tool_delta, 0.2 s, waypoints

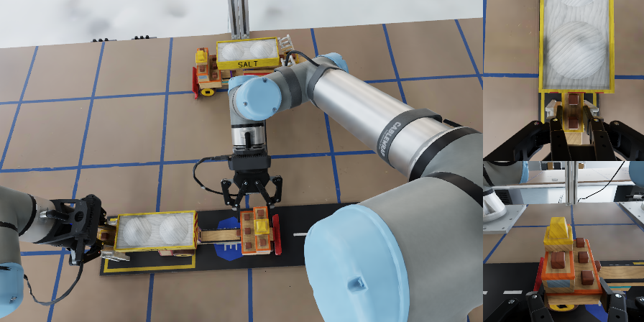R -12 726 166, 4 52 -85, -100 1 -4, 65. L -336 687 120, 25 97 1, 4 0 -100, 31. Camera 807, -5 92 40, 100 6 0

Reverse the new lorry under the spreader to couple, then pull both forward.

R499523500500500500460 L501500501500499500469
